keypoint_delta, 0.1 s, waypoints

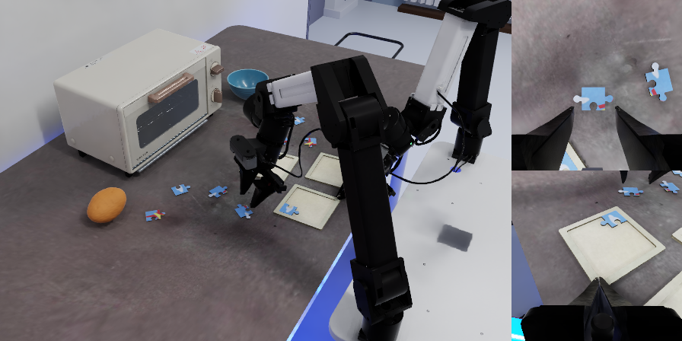R 190 743 886, -72 58 -39, -47 0 88, 0. L -11 721 858, -31 94 -15, -46 -1 89, 45. Camera 758, 0 61 80, 100 0 0

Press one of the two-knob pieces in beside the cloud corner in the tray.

R500500500 L499502499500501502504500495
